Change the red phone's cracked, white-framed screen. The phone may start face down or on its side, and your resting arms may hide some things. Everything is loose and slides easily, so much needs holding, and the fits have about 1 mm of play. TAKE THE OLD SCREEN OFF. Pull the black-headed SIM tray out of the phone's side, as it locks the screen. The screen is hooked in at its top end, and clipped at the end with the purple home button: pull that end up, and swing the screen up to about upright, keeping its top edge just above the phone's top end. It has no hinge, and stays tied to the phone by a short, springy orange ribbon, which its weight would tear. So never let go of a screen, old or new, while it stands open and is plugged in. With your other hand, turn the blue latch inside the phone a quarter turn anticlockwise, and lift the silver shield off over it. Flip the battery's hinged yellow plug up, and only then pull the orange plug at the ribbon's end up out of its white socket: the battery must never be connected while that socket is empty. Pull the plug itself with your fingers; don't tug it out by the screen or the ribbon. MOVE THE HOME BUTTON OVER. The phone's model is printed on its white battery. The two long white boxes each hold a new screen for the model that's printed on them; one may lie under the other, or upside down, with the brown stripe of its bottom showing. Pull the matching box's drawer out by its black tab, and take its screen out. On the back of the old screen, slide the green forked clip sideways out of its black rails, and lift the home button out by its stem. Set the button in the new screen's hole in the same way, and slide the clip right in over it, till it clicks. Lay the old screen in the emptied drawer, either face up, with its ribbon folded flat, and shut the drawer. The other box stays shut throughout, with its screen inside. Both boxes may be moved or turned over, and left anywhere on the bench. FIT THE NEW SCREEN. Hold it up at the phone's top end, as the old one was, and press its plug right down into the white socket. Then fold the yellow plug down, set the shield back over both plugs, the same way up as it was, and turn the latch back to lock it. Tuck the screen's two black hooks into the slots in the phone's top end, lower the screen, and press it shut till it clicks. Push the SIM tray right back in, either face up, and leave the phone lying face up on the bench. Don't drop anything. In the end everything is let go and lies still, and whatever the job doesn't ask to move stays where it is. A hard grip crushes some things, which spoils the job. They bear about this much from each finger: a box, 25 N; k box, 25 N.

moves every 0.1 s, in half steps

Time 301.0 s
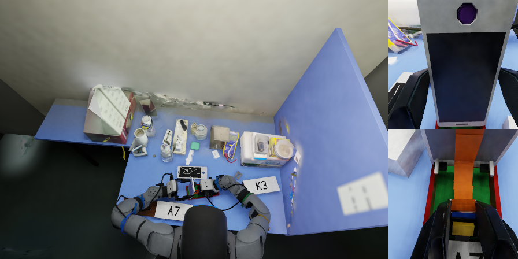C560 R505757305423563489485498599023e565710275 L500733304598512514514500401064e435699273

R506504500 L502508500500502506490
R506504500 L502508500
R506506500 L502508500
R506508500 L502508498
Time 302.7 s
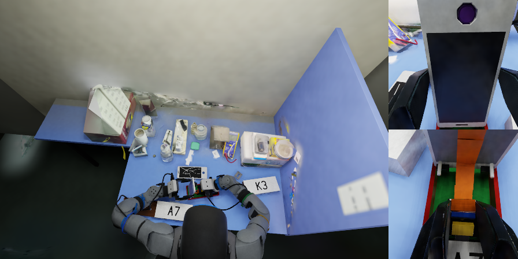C560 R506757305422561489484498599023e565710275 L501734305598513514513501401064e435699273

R506508498 L500504498
R506508498 L498504498
R506508500 L498504500
R504506500 L498504500
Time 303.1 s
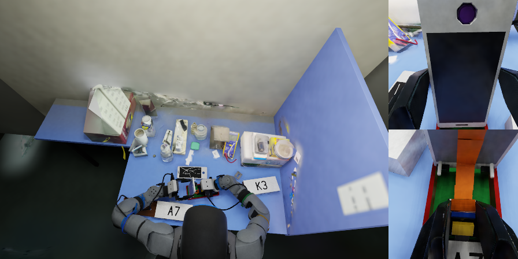C560 R506757305422561489484498599023e565710275 L501734305598513514514501401064e435699273

R504506500498504498514 L498504500
R504506500498504498509 L498504500
R504502498 L498504500
R504502496
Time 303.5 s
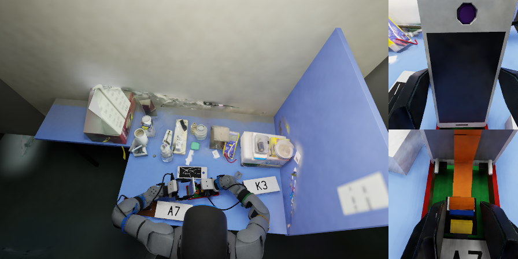C560 R506758305422562490486498599032e565710275 L501734305598513513513501401064e435699273

R502502496
R502502496
R502494496
R500486496
R504480498 L498502498500500498490
R508478502 L496500498500500494490
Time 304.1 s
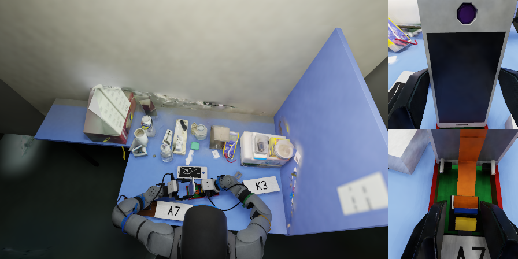C560 R507756304423563489485499599032e567709274 L501734305598512513513501401064e435699274

R510476504 L494500498500500492490
R506480506 L496502498
R506482504 L496502498500500496490
R508482506 L496502498500498496490
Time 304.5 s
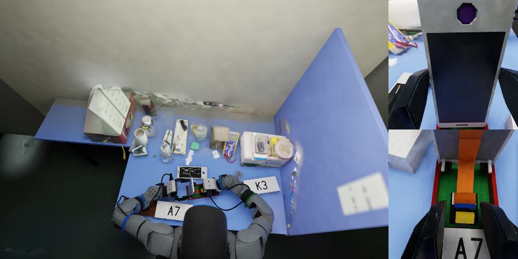C560 R509754305423563490486499599032e568708274 L500734304599509513513501401064e436700273

R510482506500502500500 L496502498500500494490
R508482506 L496502498
R506482506500502498500 L496502498500500496490
R504484508
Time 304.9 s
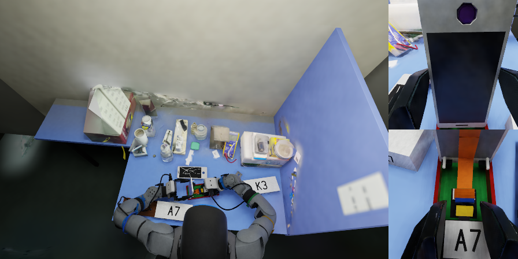C560 R511752305424564490486499599032e570706274 L499734304599506513513502401064e436702273

R506488506502502490467 L496502498500498494490
R508490506501502484467 L494502498500498492490
R510492506503502478481 L494502498500500492490
R506498504501502482500 L494502498
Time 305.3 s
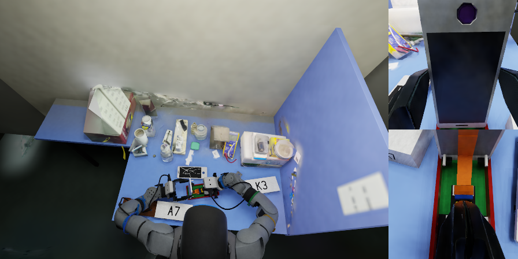C560 R512751305430570490486500599000e571704275 L499733304599502513513502401064e437703273

R508500504501502480500 L496502498500500494490
R510500504503502480500 L494502498500498494490
R512498505503502476500 L494502498500498492490
R512498505503504478500 L494502498500498494490
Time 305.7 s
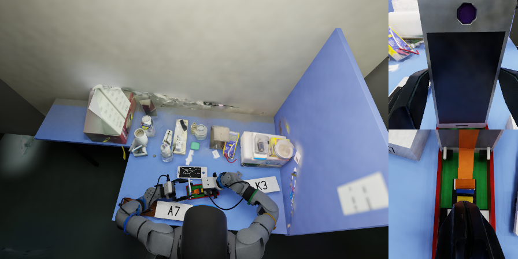C560 R513751305438578491487501599000e571702277 L498733304599499513513501401064e437705272

R508500506503502486500 L492502498500500492490
R506500504502502494500 L492500498500500490490
R504500506 L492502498500500492490
R502498506 L492500498502498492490
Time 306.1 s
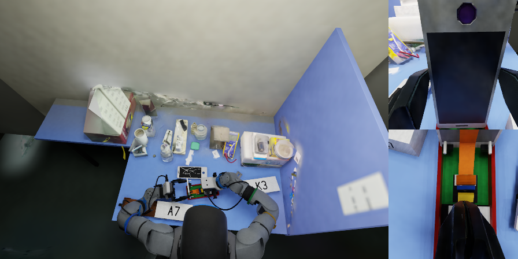C560 R514751305441581491487501599000e571701278 L497733304599494513513501401064e438707272

R502498506 L490500498502498490490
R502498506 L492500498502498492490
R500496506 L494502500
R500498504
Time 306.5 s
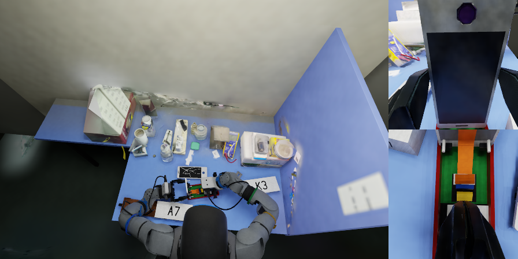C560 R514751305442581492487501599000e571701278 L496733304599490513513501401064e439708271

hold
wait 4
R500502500
R498506500
R498508500
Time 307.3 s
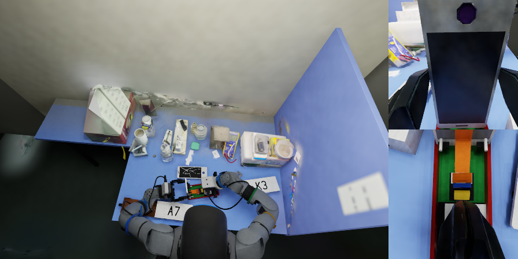C560 R514751306442581493488500599000e571701278 L496733304599489513513501401064e439709271

R496510498
R496510496
R496510494
R496510494
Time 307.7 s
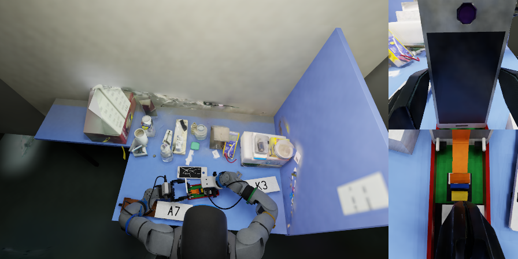C560 R514752307442581493488500599000e570701278 L496733304599489513513501401064e439709271

R496510494500498498500
R496512494
R496512494
R496512494
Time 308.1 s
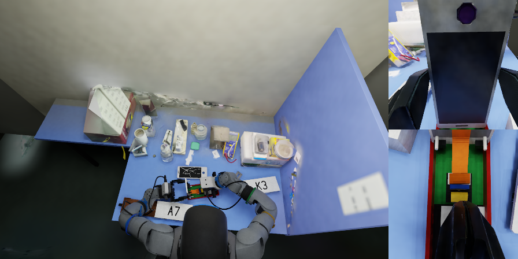C560 R513753307442581494488499599000e570702278 L496733304599489513513501401064e439709271

R494512494
R494512492
R492512492
R494512492
